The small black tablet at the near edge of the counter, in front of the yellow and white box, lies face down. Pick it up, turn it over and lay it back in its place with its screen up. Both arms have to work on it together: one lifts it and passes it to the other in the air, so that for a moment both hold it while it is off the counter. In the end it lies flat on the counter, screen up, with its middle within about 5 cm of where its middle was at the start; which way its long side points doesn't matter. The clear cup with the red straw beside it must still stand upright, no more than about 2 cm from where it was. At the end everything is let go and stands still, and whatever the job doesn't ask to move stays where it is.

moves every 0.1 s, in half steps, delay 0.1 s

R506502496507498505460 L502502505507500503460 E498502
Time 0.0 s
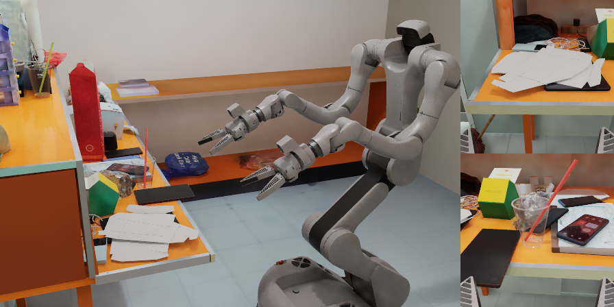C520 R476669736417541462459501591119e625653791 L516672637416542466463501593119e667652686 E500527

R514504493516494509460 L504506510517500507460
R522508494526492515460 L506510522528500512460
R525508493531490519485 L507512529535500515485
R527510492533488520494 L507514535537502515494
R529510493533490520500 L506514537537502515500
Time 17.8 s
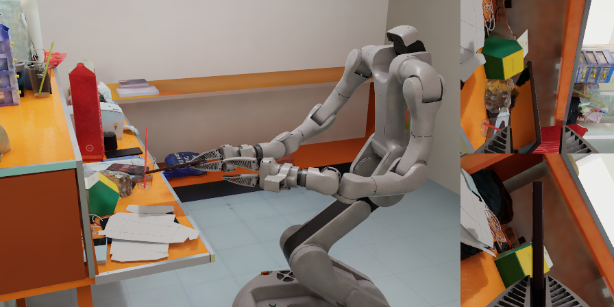C520 R467666682410499456481411541011e610656775 L496655646404500530500400500047e659661641 E500527

R502504498453498476490 L503496496
R502504498413498458490
R509506493400498452490
R514512486401498450490
R512510486399496450490
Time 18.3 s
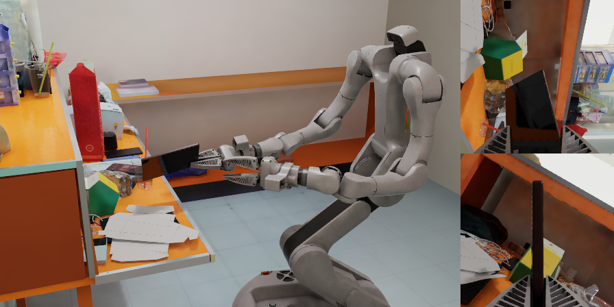C520 R466665684410499457461458582011e615658768 L496654645405500530500400500047e659661641 E500527

R513508484398496452490
R512506486398498452490
R512504486398498452490
R510502485398498452490
R511504483400496452490
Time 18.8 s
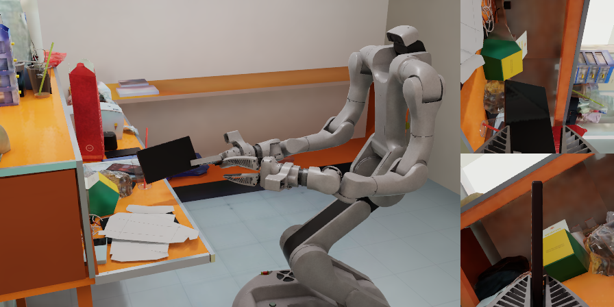C520 R466665685410500457465556575011e623658753 L497654645404500530500400500047e659661641 E500527

R512502478404496455490
R512496478406496457490
R511494480422496466490
R511492480439496474490e504494485
R509492483466498487490e502502502
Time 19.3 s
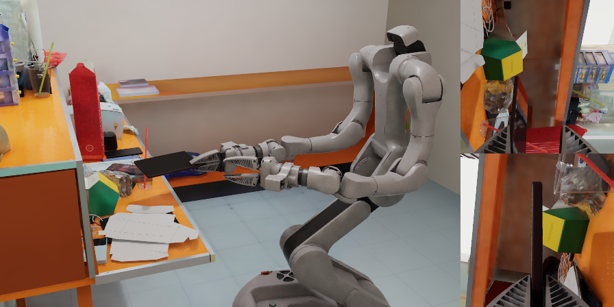C520 R466667685410500457496600508011e627655740 L497654645404500530500400500047e659661641 E500527

R503498492492498497490
hold
R503494494
R503492492
R503492492
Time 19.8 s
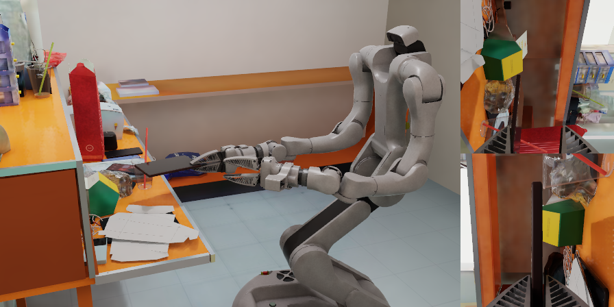C520 R467667684410501457501600500011e627655740 L497654645404500530500400500047e659661641 E500527

R504492490
R504492490
R504492490
R503492492
R503492492
R501492492
R501492492
R503492492
R503490492
R501490492
R501492492
R503494492
R503492492
R501492492
R501494494
R503494494
R501492494
R501492494
R501492494
R496508497500502502490
R492524501500506502490
R487548508500510502490
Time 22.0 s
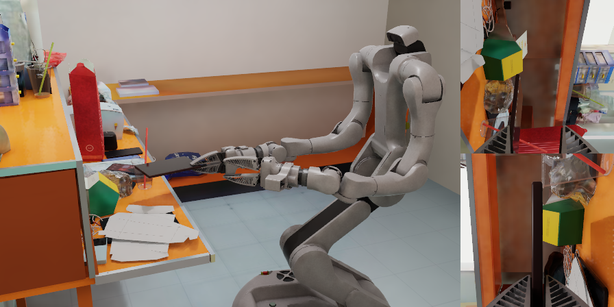C520 R466669684410500457501600499011e626655740 L497654645404500530500400500047e659661641 E500527

R482558511500510502490e475496506
R487540508502506500490e479502515
R483538516502506502490
R483550516500508502490
R486562510500506500490
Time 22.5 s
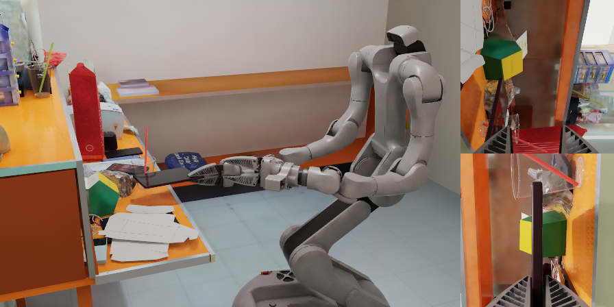C520 R464682686407500463500600499011e621654740 L497654645404500530500400500047e659661641 E500527

R487550506
R489534504
R491522503
R494514501
R495514503e481496507
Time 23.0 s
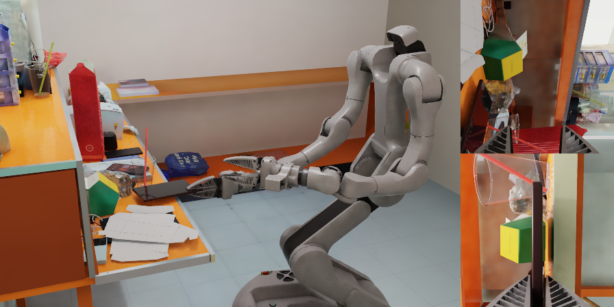C520 R462694687406500465501600499011e614650739 L497654645404500530500400500047e659661641 E500527

R495508503e485498508
R493508509
R495502505
R498502500
R498498500500502502532
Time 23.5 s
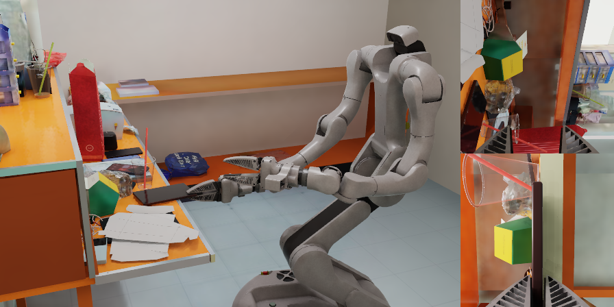C520 R462698688406500465501600499011e610649739 L497654645404500530500400500047e659661641 E500527

R496496499500502502532
R498496502500500500525
R497498504500500500505e503506507
R502504502
R501506504
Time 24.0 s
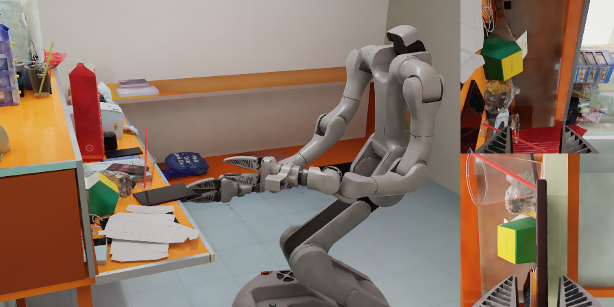C520 R462697687406499465500600498040e610649739 L497654645404500530500400500047e659661641 E500527

hold
R513500510
R528500517
R548510532502496498500
R559510540502492498500
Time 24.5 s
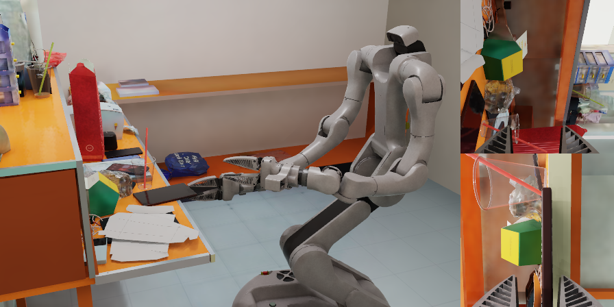C520 R464695690406498465499600498040e615652742 L497654645404500530500400500047e659661641 E500527

R548488544502490498500
R534466544502490498500
R518440539502492498500
R511432530502492498500
R507438521
